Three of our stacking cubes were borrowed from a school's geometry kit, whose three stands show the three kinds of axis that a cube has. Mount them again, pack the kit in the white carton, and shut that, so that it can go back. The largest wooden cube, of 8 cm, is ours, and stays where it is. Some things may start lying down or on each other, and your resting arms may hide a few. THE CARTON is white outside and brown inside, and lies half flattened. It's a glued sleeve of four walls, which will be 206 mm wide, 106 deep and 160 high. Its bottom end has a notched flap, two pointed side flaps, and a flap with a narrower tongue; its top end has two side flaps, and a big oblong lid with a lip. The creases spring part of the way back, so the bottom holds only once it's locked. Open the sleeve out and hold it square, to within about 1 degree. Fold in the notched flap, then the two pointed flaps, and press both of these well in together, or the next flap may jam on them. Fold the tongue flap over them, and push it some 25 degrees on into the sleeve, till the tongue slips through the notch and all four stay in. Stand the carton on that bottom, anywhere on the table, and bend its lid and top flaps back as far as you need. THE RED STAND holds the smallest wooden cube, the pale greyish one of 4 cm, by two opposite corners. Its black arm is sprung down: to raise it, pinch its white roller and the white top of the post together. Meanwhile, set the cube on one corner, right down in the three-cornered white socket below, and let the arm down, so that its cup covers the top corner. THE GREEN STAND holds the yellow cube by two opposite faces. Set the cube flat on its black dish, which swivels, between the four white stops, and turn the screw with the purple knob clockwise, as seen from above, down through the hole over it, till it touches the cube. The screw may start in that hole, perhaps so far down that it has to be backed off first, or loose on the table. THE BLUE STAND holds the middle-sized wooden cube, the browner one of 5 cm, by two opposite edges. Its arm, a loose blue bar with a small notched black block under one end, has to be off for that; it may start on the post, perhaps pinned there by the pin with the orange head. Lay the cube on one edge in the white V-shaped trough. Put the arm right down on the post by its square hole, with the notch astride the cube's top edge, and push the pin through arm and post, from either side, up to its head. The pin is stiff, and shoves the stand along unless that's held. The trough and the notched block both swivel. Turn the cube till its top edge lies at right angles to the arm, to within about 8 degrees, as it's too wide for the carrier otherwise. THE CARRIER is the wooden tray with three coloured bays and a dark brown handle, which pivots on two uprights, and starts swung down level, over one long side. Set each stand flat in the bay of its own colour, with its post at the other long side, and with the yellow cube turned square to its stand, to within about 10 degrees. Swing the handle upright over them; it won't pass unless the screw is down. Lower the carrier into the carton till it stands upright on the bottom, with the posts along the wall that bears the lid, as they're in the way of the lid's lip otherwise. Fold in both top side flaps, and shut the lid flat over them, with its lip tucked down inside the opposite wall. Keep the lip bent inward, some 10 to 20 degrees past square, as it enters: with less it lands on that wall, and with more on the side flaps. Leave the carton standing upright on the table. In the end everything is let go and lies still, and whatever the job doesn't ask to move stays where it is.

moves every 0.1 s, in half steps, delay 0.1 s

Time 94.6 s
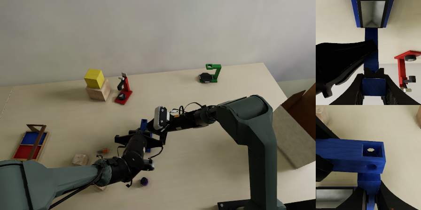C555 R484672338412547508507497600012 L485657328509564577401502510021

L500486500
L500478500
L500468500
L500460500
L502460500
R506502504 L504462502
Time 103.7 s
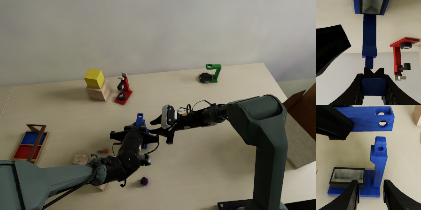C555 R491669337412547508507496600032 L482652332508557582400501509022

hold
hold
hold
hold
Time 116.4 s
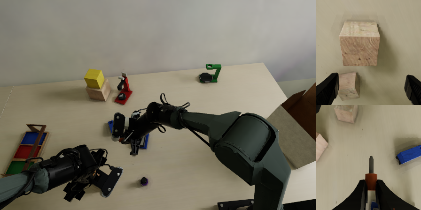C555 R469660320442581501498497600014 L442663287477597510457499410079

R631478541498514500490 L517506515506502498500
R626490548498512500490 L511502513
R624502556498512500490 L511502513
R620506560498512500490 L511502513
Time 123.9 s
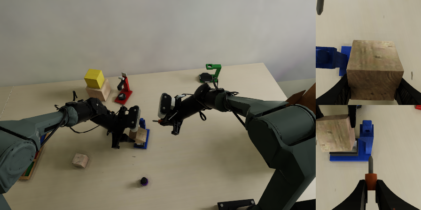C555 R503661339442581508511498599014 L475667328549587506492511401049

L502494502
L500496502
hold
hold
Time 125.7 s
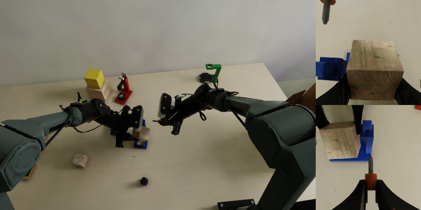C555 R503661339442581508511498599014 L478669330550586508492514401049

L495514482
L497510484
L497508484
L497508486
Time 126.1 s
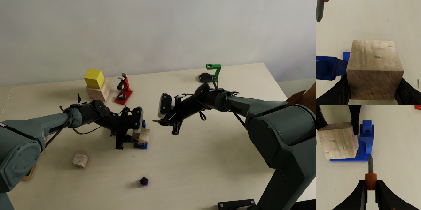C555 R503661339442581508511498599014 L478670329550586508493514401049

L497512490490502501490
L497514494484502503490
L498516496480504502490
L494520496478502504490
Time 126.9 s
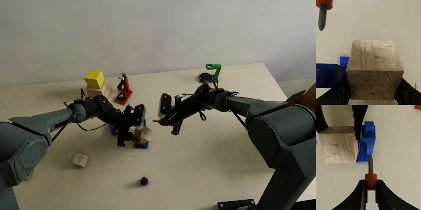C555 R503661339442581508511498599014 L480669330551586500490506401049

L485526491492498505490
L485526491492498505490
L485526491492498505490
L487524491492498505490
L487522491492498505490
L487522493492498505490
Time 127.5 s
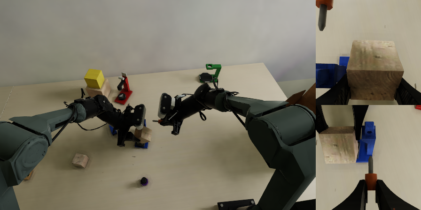C555 R503661339442581508511498599014 L480669330551586500491505401049

L485510493496498504490
L483496493500498504490
L474488496508498505490
L468478497516498503490
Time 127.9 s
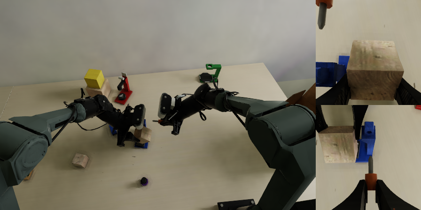C555 R503661339442581508511498599014 L478670328549587499491504401049

L478474504518500501490
L491474509514500499490
L499478510510500497490
L499482508508500497490
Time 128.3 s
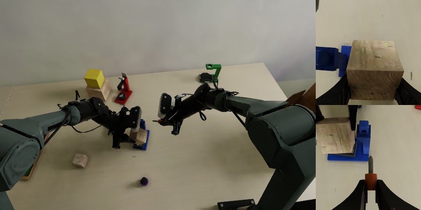C555 R503661339442581508511498599014 L475669328548588503492508401049

L500482506506500497490
L501480508506500497490
L503484506
L502490504
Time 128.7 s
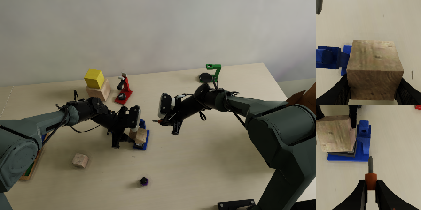C555 R503661339442581508511498599014 L475667329549587505491511401049

L502494502
hold
hold
hold
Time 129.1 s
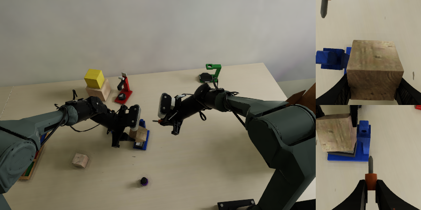C555 R503661339442581508511498599014 L475667329549587506491512401049

hold
L508504495
L515506489498500498490
L515504491
L513504491
L508516495
L506526495
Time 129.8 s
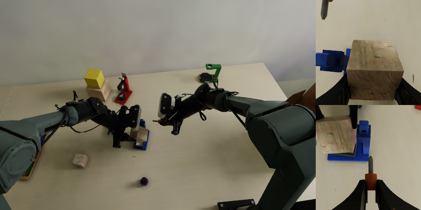C555 R503661339442581508511498599014 L476667329550586506493512401049

L506530495
L505526492
L505518492
L505512490
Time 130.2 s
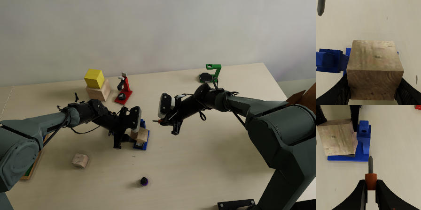C555 R503661339442581508511498599014 L476669329550586507493513401049

L505510492
L505510488
L505510484
L503508482
L504508480
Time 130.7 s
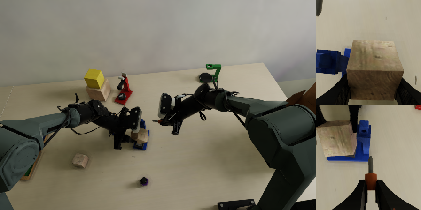C555 R503661339442581508511498599014 L477670329551586507493512401049

L501508482
L501508484
L503510490492502501490
L503514492486502503490
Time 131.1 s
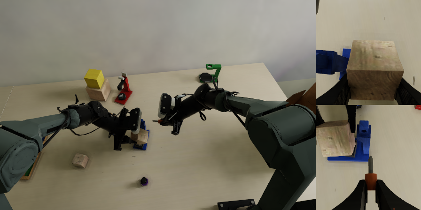C555 R503661339442581508511498599014 L477670328551586508493513401049

L502516494480504502490
L500518496478504504490
L496522496482502505490
L495524494488502505490
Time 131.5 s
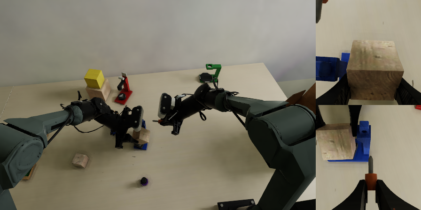C555 R503661339442581508511498599014 L479669328551586501492506401049

L493524493490500505490
L493524491492500505490
L491524491492500505490
L491524491494500505490
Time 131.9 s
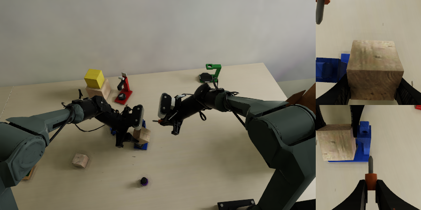C555 R503661339442581508511498599014 L479669329552586500492505400049

L491524491494500505490
L491524491494500505490
L491524491494500505490
L491524491494500505490
L489510491496500506490
L487498491500500506490
L481488490510500505490
L475478492520502504490
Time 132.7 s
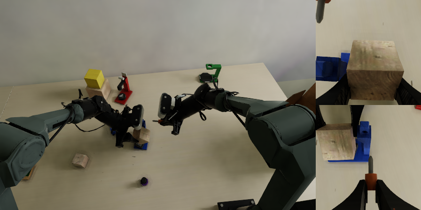C555 R503661339442581508511498599014 L477669328550587500492505400049

L482480497518502501490
L492480505512502501490
L500486506506500498490
L500488506
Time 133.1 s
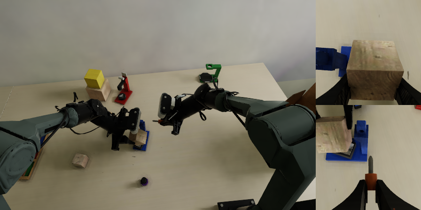C555 R503661339442581508511498599014 L475668327549587504491510401049

L500488506
L500488506
L500490504
L500492502
L500496502
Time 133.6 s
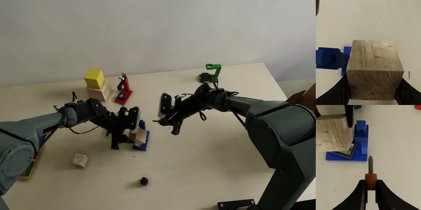C555 R503661339442581508511498599014 L475667327549587506491512401049

hold
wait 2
L506502500500510500490
L510502499500520500490
L514504499498528500490
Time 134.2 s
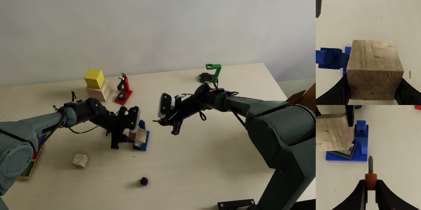C555 R503661339442581508511498599014 L476666328550587506488513402049

L514508495498534500490
L508508495498526502490
L502508494498516502490
L500518494496508502490
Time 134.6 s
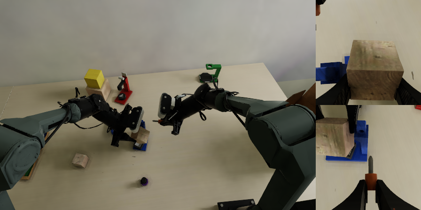C555 R503661339442581508511498599014 L478666328551586500477514404049

L500530496496504502490
L500530496
L500522498
L500514498
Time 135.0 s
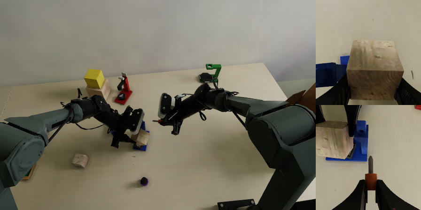C555 R503661339442581508511498599014 L477669328550586498474512404049

L500510498
L500510496
L498510494
L497510490
L497508488
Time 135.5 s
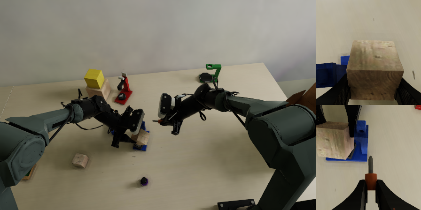C555 R503661339442581508511498599014 L478670328551586498474513404049

L495506484
L495506486
L497506488
L499510492492502503490
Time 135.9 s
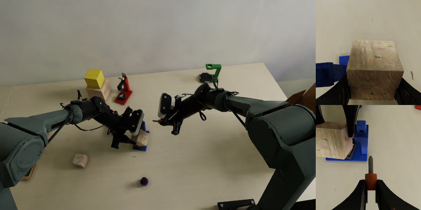C555 R503661339442581508511498599014 L477670327551586498475513404049

L500510498488502505490
L500512500483502507490
L500510500479502506490
L500508498486502505490
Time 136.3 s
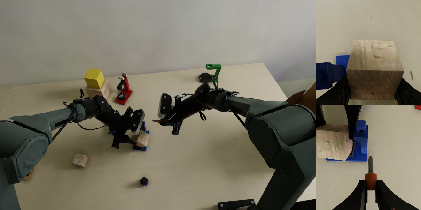C555 R503661339442581508511498599014 L478671327550587493475507404049

L498508498492502503490
L498506498496502504490
L498506496
L496506496
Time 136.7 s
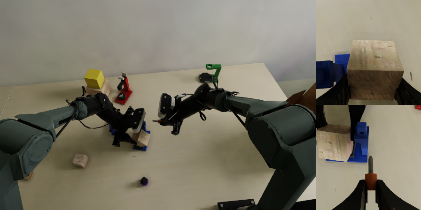C555 R503661339442581508511498599014 L478672328549587490475503403049

L496506496
L496506496
L498506496
L498506496
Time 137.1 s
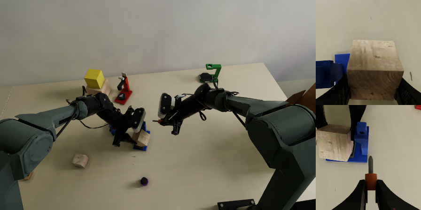C555 R503661339442581508511498599014 L478672328549587490475503403049

L496504496
L496504498
L498504498
L498504498
L498504498
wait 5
L500502498498502500514
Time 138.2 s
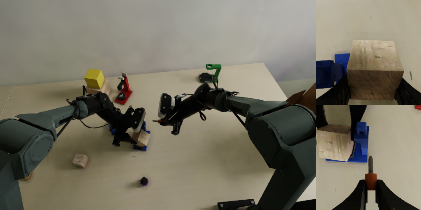C555 R503661339442581508511498599014 L478672328548587489475502403049

L500502498498502500512
L500500498500500500508
L506488504
L506486504
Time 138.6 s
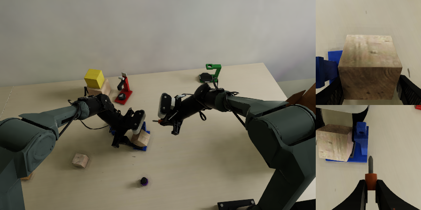C555 R503661339442581508511498599014 L477674327546588487473500404060

L506486504
L506488504
L504492504
L481458510
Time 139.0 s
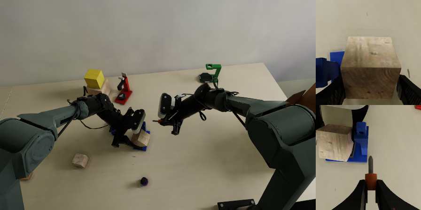C555 R503661339442581508511498599014 L477673327547587488473501404060

L461422515
L465382531512500501500
L476362548522502502500
L484364551532502507500
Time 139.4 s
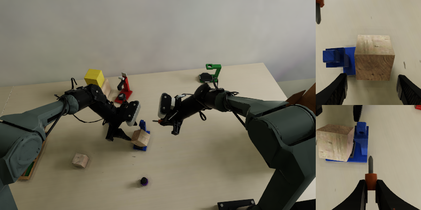C555 R503661339442581508511498599014 L473657332549587494474508404060

L484374545535502513500
L468424527534506531500
L455468514532510547500
L437510505535516563500
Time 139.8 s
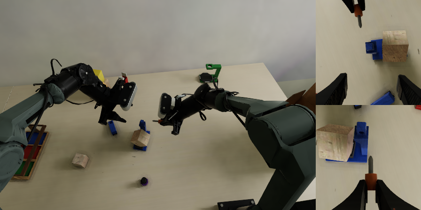C555 R503661339442581508511498599014 L470642338541591508471522407060

L425532506538520573500
L427528514544528576500
L434516525550534574500
L455494532553542567494
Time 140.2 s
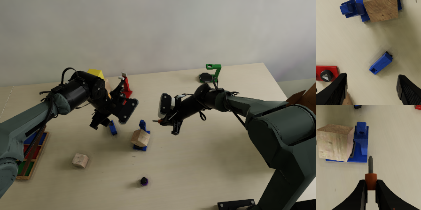C555 R503661339442581508511498599014 L458646337501596526445523419060

L475480536555550559494
L493494532546550550500
L504514524537548543500
L503560510519536536500
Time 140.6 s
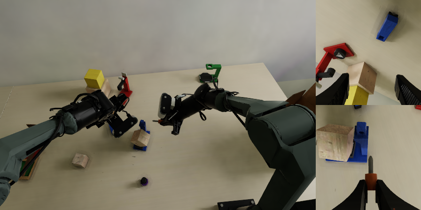C555 R503661339442581508511498599014 L454645340485586549422520441055

L500596500506528531500
L494632479492522525500
L489652465482518523500
L494606473487512515500
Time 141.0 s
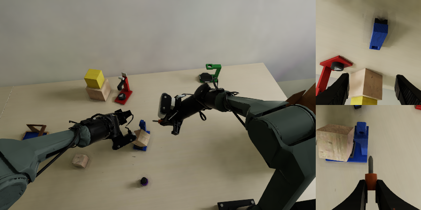C555 R503661339442581508511498599014 L452661338479582553412507453055

L503554488495508508500
L508514501502506502500
L508504505
L506506502
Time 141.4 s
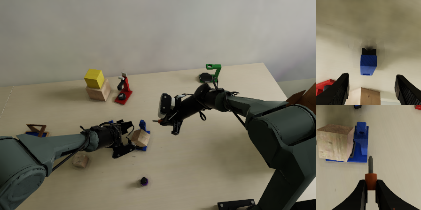C555 R503661339442581508511498599014 L452670336477583550410502456055

L506506502
L504506500
L502504500
hold
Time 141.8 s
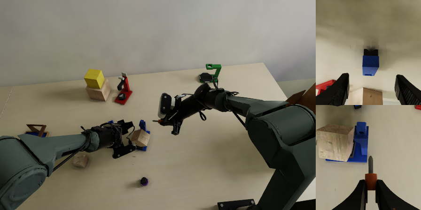C555 R503661339442581508511498599014 L452671336478583551410502457055

hold
hold
L497516508
L495526516500502500500
L494530522
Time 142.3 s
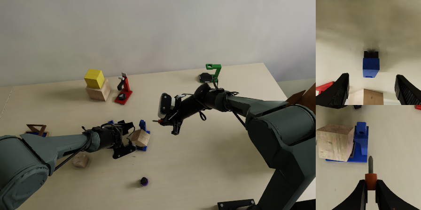C555 R503661339442581508511498599014 L453673336478583551409501459055

L494526522500502498500
L492514519
L494508520
L494506520
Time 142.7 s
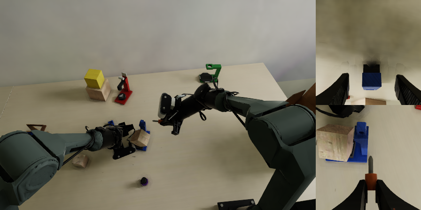C555 R503661339442581508511498599014 L452677337479584550408500460055

L494506522
L494506522
L494508522
L496504520
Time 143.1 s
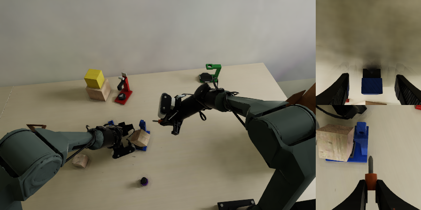C555 R503661339442581508511498599014 L451680339479584550408501461055

L497500516
L497494514
L497494512504498498460
L499494512502498498460
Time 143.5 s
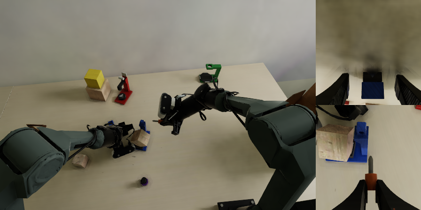C555 R503661339442581508511498599014 L451681340479584550408501461040

L499494510502498498470
L497494508502498500489
L498496504500498500489
L498498502500500500489
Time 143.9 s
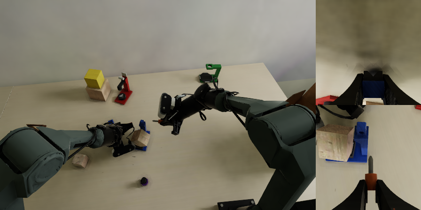C555 R503661339442581508511498599014 L451680341479583551408502460021

hold
hold
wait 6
L508464501502504500490
L516428501504506500490
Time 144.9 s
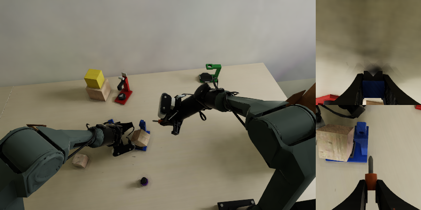C555 R503661339442581508511498599014 L451680341480583551408502461021

L550388502512522497490
L578366502520534498490
L603362490526546498490
L610368477528552500490
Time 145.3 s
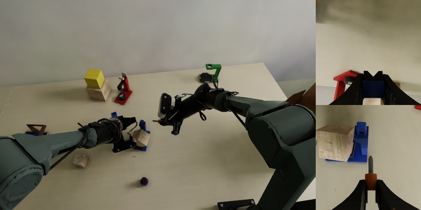C555 R503661339442581508511498599014 L461661341490579560403507476021

L617404447526564506490
L623440424525576516490
L585474441515556513490
L549490468507532507490
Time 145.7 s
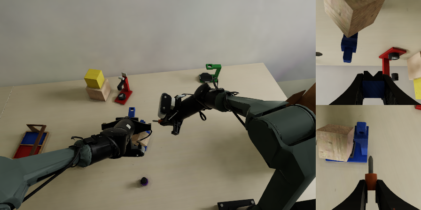C555 R503661339442581508511498599014 L477649333508572569400504507021

L517516491504510502490
L504540498
L502536500
L504524496
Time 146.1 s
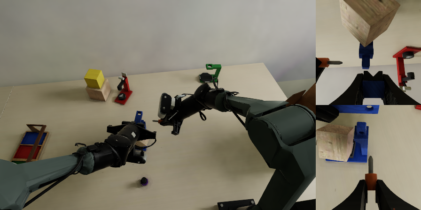C555 R503661339442581508511498599014 L480651332512570570401502515021

L506508497
L506504497
L506504497
L506504497
